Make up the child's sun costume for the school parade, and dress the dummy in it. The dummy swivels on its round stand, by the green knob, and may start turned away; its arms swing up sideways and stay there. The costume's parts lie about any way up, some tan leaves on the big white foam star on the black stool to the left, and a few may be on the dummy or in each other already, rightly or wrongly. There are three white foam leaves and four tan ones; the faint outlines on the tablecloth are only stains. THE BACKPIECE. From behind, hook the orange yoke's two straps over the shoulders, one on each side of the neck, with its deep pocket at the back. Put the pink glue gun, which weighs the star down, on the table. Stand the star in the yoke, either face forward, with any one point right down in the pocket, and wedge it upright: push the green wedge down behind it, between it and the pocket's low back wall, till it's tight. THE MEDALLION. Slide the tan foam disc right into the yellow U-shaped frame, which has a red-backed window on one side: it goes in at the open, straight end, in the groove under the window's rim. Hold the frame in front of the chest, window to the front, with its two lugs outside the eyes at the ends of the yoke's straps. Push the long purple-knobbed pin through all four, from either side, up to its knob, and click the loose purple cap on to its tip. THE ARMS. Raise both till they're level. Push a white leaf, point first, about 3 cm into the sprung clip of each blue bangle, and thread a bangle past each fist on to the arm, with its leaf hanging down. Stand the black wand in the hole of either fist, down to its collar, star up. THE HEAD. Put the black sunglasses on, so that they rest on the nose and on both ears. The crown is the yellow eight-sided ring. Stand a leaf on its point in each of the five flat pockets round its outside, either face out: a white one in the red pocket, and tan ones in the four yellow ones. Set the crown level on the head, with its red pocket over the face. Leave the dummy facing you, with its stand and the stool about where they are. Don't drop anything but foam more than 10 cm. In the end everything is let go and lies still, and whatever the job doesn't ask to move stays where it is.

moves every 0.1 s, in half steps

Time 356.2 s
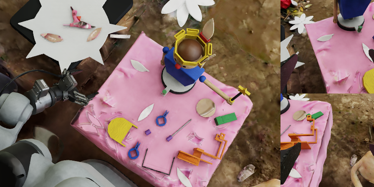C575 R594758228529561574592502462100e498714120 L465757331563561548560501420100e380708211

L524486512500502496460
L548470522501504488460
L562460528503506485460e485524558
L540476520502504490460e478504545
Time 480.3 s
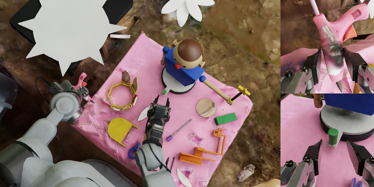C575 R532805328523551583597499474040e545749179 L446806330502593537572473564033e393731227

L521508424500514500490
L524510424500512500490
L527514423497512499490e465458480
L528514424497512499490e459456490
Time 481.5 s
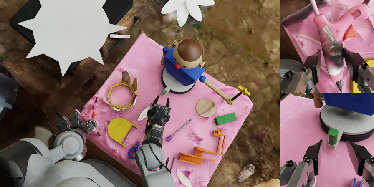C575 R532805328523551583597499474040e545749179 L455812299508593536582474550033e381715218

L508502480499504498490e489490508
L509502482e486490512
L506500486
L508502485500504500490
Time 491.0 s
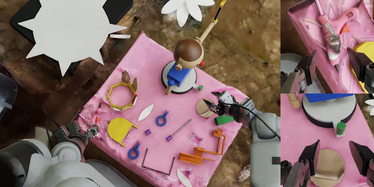C575 R576798326454572552573497569049e595713204 L457805290510593536583473549046e376707217

R449486428499484498500
R451486428499484498500
R451486428498486496500e507500440
R453486427498484496500e505500441
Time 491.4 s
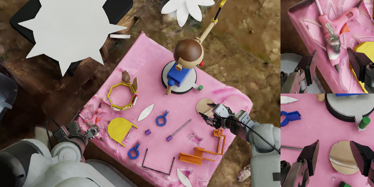C575 R571795312453575547566495575050e599711192 L457805290510593536583473549046e376707217

R454484429499484498500
R459486431499484498500
R459488426498482496500
R459492422497482495500
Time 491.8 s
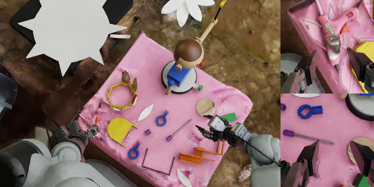C575 R566792298452577542559493581050e601707182 L457805290510593536583473549046e376707217

R462492423498482496500
R464496422498480496500
R467498420497478495500e498490458
R467498420495478496500e497490459
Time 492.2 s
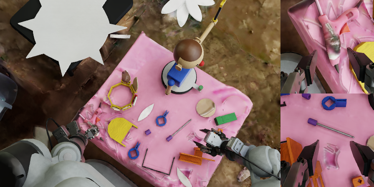C575 R563791283451580534548492588050e602703173 L457805290510593536583473549046e376707217

R474500424497478495500
R484506430496476493500
R485510436496478493500
R486506456498484496500
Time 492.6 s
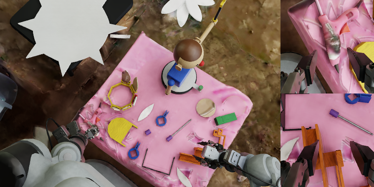C575 R562792271451583527535491593050e602700167 L457805290510593536583473549046e376707217

R493506465498486496500
R496512471496486497500
R497512472496488497500
R498510479499490498500
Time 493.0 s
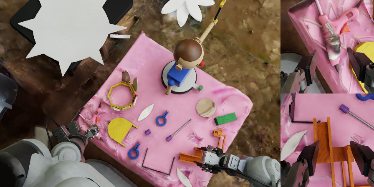C575 R563794266452585522527491596050e603699166 L457805290510593536583473549046e376707217

R497508481499492498500
R495508482497492499500
R495508482497492499500
R497508486497494499500
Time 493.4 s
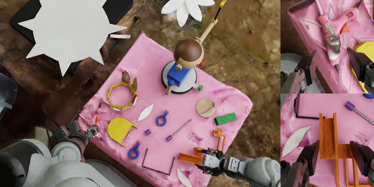C575 R564795264453586520523491597050e603699166 L457805290510593536583473549046e376707217

R497506486497494499500
R497506486
R494504489
R492504493
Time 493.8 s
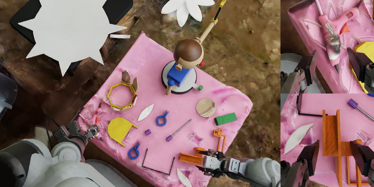C575 R564795262453586518522491597050e603698166 L457805290510593536583473549046e376707217

R490504494
R490504494
R491504496
R491502496
R491502496
R491502496
R494502497
R494502497
R491502496
R492502497
R494502497
R492502497
R492502497
R494502497
R494502497
R492502497
R491502496
R492502497
R494502497
R492502497
R492502497
R491502496
R492502497
R480522501500496500500
R469540505
R462544502
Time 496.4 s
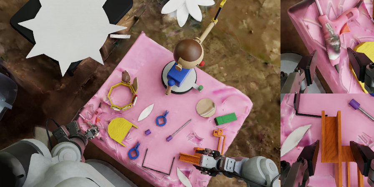C575 R562800263454587518520490597050e602700168 L457805290510593536583473549046e376707217

R469542501
R481526499499498503460
R487510496499498503460
R494502497498500501460
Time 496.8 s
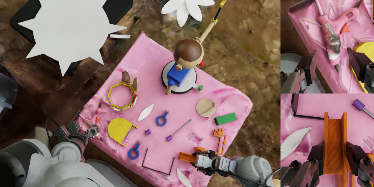C575 R559804264453586518520490598032e601703169 L457805290510593536583473549046e376707217

R494502497498500501469
R494502497498500501469
R494502497499498503469
R494484497
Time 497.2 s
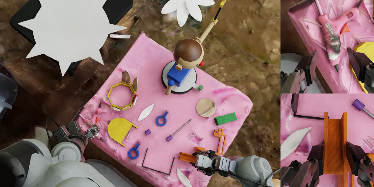C575 R559804263453586518520491598032e602703169 L457805290510593536583473549046e376707217

R494468497
R494454501
R496450505
R495468503
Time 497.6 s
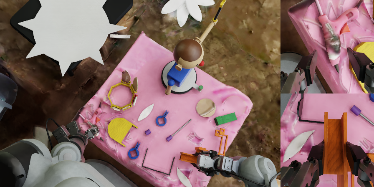C575 R559796263452586517520491598032e602700167 L457805290510593536583473549046e376707217

R495488503e497506495
R493498499e495508496
R490498498
R488498499
